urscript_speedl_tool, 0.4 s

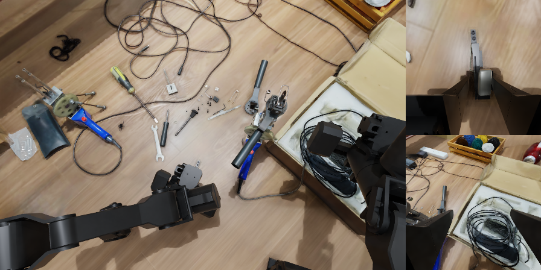R 309 494 142, 23 66 72, 95 1 -31, 86. L -36 760 49, 16 93 32, 91 -2 -41, 35. Camera 778, 0 96 27, 100 0 0

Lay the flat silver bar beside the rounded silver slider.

speedl(in_tool([0.000, 0.000, 0.000, 0.00, 0.00, 0.00]), a=5) # right
rq_move(0) # right
speedl(in_tool([0.042, -0.003, -0.070, -0.01, 0.01, 0.03]), a=5) # left
rq_move(151) # left
